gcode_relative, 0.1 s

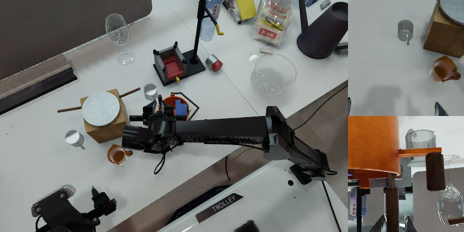R 406 14 120, 77 -40 -49, 48 88 3, 11. L 236 319 208, 77 3 -63, 4 -100 0, 77. Camera 117 126 771, 32 -18 -93, -48 -87 1

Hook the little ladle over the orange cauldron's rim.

T1 G91 G1 X0.0 Y0.0 Z0.0 A0.0 B0.0 C0.0 S25.9
T2 G91 G1 X0.0 Y0.0 Z0.0 A0.0 B0.0 C0.0 S77.6
